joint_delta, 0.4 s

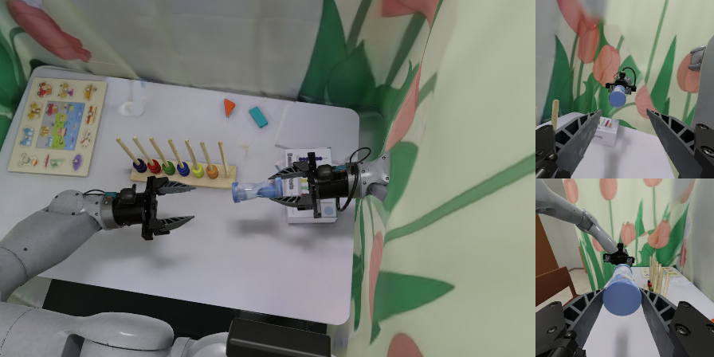R joints -6 -50 -31 -85 85 -27 54, 351 48 245, -22 97 -12, 97 21 -9, 43. L joints 84 -7 -37 -91 -92 -37 -75, 289 216 236, 26 -96 10, -95 -24 22, 66. Camera 92 16 1092, 31 6 -95, 17 -98 0

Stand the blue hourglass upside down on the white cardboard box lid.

R549500484493469560483457 L484534493511565523518501
